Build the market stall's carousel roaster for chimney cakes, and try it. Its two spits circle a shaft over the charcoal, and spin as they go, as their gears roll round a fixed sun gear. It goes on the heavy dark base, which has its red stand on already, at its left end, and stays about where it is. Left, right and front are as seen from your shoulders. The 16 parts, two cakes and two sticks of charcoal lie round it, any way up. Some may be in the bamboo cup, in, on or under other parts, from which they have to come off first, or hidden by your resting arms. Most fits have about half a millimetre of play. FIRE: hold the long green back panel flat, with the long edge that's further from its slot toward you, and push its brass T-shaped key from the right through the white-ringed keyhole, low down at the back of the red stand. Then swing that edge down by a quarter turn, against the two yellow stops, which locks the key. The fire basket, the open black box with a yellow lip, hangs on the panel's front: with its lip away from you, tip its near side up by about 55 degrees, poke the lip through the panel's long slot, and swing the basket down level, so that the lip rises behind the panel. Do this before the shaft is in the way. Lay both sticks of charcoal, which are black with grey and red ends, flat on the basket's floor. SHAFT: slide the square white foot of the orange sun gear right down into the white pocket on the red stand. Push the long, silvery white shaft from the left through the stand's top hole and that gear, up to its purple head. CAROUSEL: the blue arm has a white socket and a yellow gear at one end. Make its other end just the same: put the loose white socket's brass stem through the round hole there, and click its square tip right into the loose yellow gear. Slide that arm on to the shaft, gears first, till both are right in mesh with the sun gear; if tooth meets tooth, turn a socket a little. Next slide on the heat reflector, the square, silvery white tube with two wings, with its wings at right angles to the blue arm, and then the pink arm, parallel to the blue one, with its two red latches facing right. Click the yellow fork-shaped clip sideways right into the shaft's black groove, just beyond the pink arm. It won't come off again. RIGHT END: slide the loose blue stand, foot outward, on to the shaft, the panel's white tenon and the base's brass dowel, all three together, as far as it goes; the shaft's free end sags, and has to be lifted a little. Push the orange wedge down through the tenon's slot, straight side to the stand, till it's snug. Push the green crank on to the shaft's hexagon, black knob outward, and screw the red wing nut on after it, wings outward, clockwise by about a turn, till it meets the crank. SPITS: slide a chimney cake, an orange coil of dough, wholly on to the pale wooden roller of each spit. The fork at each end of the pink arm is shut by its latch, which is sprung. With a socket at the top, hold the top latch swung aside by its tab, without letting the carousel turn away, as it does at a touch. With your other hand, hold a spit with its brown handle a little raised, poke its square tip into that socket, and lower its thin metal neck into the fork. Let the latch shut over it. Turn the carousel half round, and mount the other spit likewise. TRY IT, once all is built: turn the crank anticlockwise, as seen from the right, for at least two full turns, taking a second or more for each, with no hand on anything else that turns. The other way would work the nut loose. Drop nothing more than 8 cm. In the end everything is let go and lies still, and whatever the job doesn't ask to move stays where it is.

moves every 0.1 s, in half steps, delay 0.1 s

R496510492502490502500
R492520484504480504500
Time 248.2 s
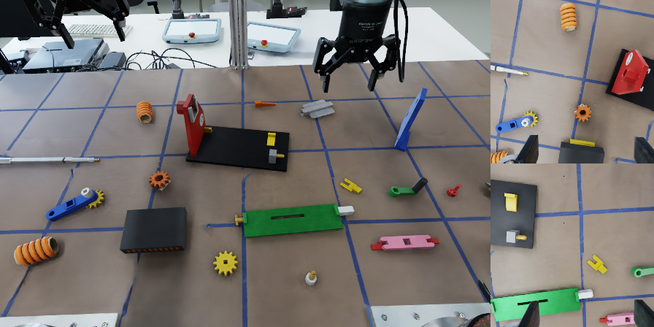C550 R550590370503600492600497499088 L430565374500599511598497520087

R484540468508458510500
R478556452512440514500
R471578436516420518500
R467592424518404522500
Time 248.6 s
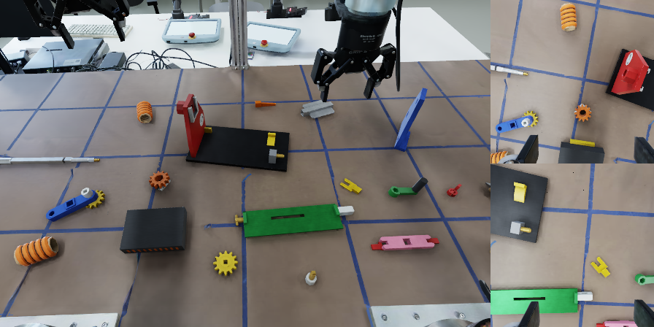C550 R548595366500600496598501518088 L430565374500599511598497520087

R463602416520394524500
R461608412522388526500
R459612408522386526500
R457612406522384526500
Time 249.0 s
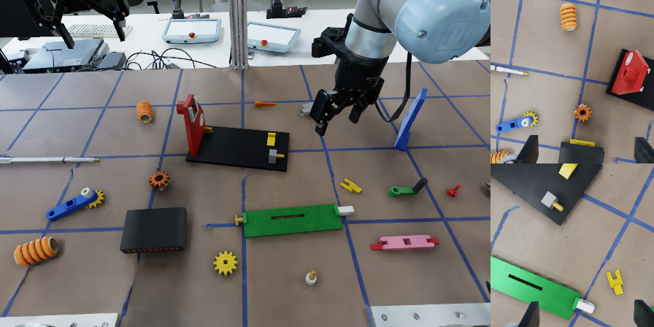C550 R544606357492600501584507554088 L430565374500599511598497520087

R457614406522384526500
R457612406524384528500
R461608410522388526500
R463602414522394526500
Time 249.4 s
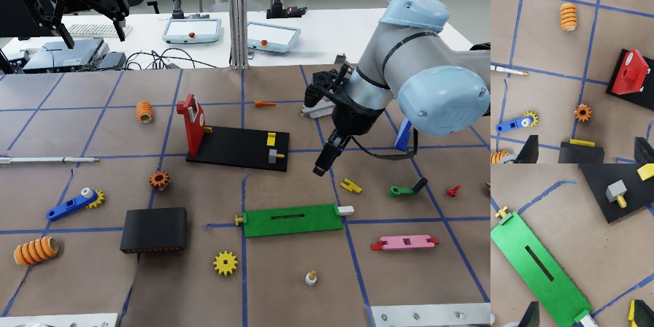C550 R539620346479598502548508587088 L430565374500599511598497520087

R467586426518410522500
R472572438516424518500
R478556450512440514500
R482546460510452512500
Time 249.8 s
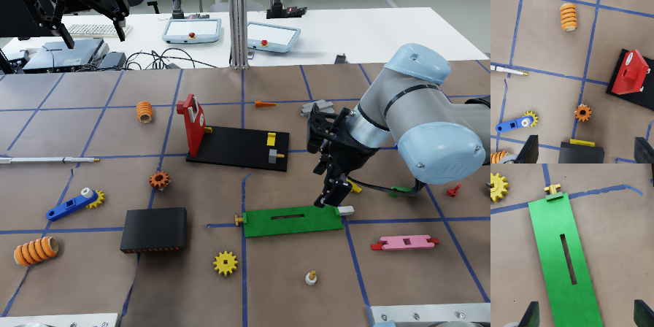C550 R535631336470595500510504599088 L430565374500599511598497520087

R488532474506466508500
R492520484504480504500
R496512492502488502500
R498506496
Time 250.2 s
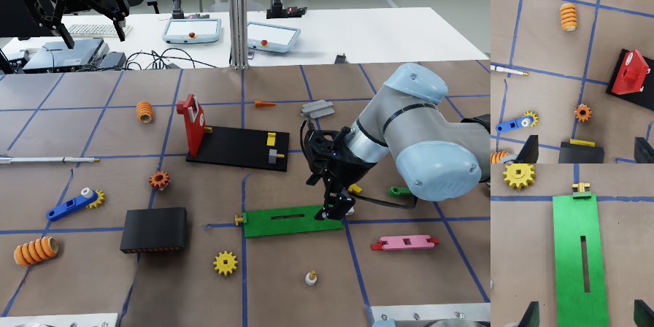C550 R534635332466594497494501600088 L430565374500599511598497520087

hold
hold
hold
hold
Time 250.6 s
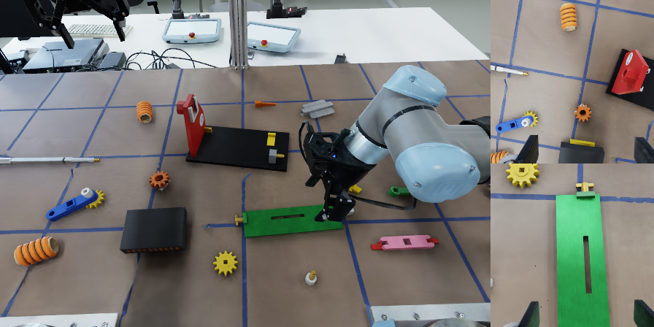C550 R533636332466594497492500600088 L430565374500599511598497520087

hold
R494518500
R486538502
R478562502502500500500
R472580502
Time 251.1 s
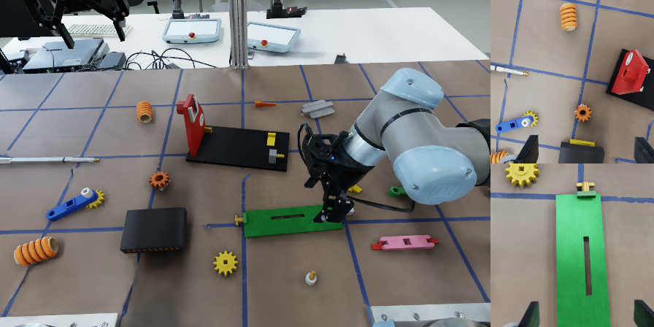C550 R533638332466594497491500600088 L430565374500599511598497520087

R472584500
R472584500
R476572498
R480560498
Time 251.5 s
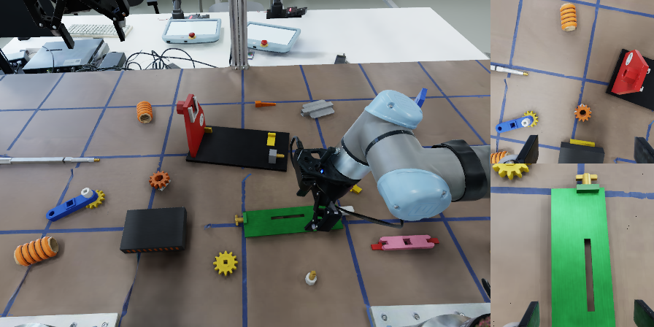C550 R529647332466594498491499600088 L430565374500599511598497520087

R486542498
R492526500
R496514500500500498460
R498506500500500498460
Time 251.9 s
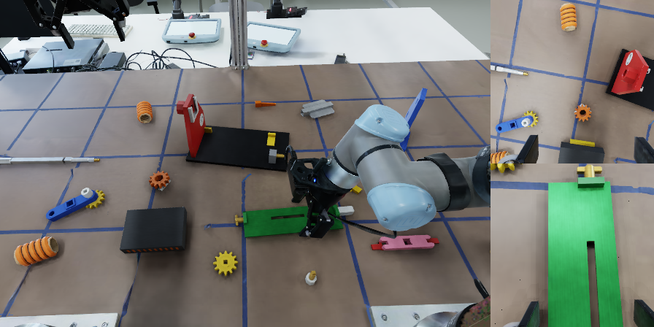C550 R527653332466594498491499600088 L430565374500599511598497520087

R500504500500500498460
hold
R502500502500502500460
R502500502500502500460
